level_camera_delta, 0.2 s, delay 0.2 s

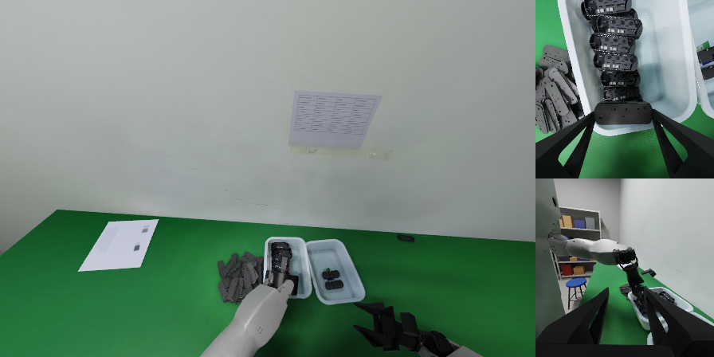R 282 656 144, -94 -13 31, 32 -2 95, 54. L 71 830 298, 8 93 35, 98 -1 -21, 85. Base. Camera 949, 1 65 76, 100 -2 0

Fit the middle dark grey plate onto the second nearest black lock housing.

R495506490498497500501 L496463486491502470493 B500500500
